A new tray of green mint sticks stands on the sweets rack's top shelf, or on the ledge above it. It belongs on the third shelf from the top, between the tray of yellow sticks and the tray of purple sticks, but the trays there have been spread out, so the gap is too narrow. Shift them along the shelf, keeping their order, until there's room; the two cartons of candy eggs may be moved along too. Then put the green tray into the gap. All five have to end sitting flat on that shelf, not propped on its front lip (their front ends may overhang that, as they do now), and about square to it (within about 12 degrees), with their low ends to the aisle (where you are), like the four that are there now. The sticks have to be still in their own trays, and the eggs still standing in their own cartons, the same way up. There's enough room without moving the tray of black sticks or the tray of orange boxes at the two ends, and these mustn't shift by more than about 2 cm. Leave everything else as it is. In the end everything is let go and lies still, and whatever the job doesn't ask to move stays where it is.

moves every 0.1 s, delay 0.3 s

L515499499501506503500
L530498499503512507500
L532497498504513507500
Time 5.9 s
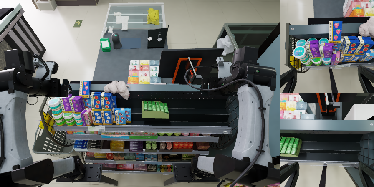C556 R575634344498589546600502500099 L413631342501586550600500498098

L532494497506513509500
L532492498507513510500
L528494500506511509500
L529494501506511508500
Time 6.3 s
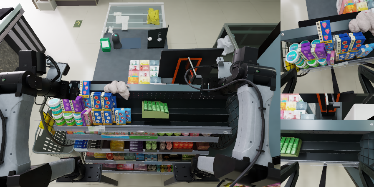C556 R575634344498589546600502500099 L422631341504586550599504484098

L530494501506511509500
L527494500506510508500
L530494500507511508500
L530494501507511509500
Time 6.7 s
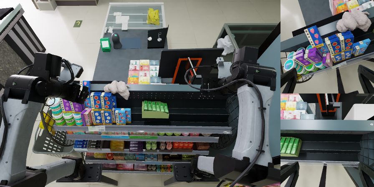C556 R575634344498589546600502500099 L433630340506584553594514468098

L526494501507510508500
L529493502507511508500
L531494504507511510500
L529495504506510509500
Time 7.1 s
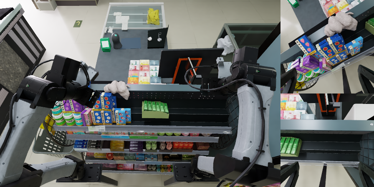C556 R575634344498589546600502500099 L446630339509582556585523453098

L532495505507511509500
L532494505509512510500
L529493505509511509500
L532497504509512509500
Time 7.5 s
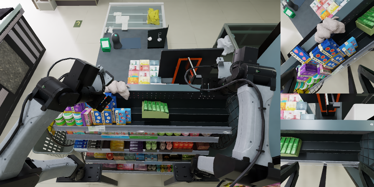C556 R575634344498589546600502500099 L457630338510582557575532442098

L533500505510511510500
L531501504510510510500
L533509503510510511500
L532515504510509513500
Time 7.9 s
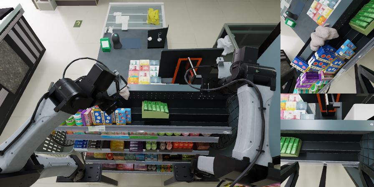C556 R575634344498589546600502500099 L467631337511579560562542434098

L531516503510509512500
L532518504511508512500
L531519504512507512500
L532521503512507512500
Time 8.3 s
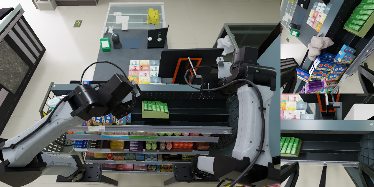C556 R575634344498589546600502500099 L479635336511576564547553429098

L532524503512507512500
L530525503513506512500
L530526503513506512500
L523517504511504509500
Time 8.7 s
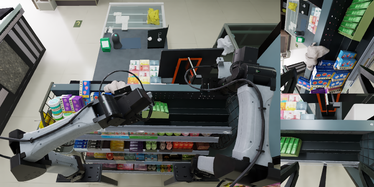C556 R575634344498589546600502500099 L489644334508572569531563429098

L522518504511503508500
L522520503512503508500
L526527501513504510500
L521523501510503509500
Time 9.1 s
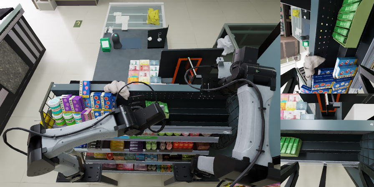C556 R575634344498589546600502500099 L498653333506567574518572433098

L521522502511503509500
L522521502512503509500
L525525500513504510500
L521523499510503510500
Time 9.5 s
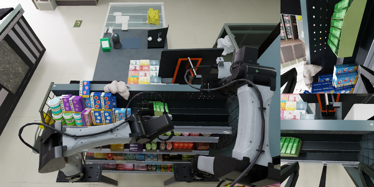C556 R575634344498589546600502500099 L506663332504561579506579439098

L517519501510502508500
L514513502510502507500
L514510502509502506500
L512510500508502506500
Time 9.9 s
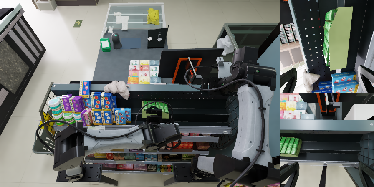C556 R575634344498589546600502500099 L513672331503556583496583444098

L510509501507501505500
L508506501506501504500
L507504501506500504500
L507504501506500503500
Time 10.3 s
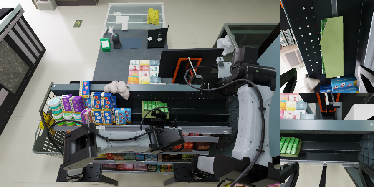C556 R575634344498589546600502500099 L517676331502551586489585449098

L507504501506500503500
L508503501505501503500
L507501501505500502500
L505499501504500502500
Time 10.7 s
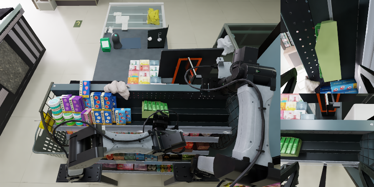C556 R575634344498589546600502500099 L519679331502549587486586452098

L503497501504499501500
L503496501503499501500
L503496501503499501500
L503496501503499501500
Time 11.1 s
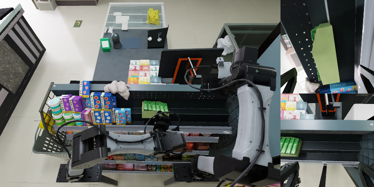C556 R575634344498589546600502500099 L520681330502548588484587453098

L501497501
hold
hold
hold
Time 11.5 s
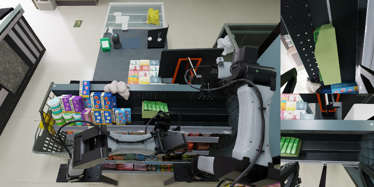C556 R575634344498589546600502500099 L521680331502546589484588455098

hold
hold
L501505508500500497481
L503510516500499495481
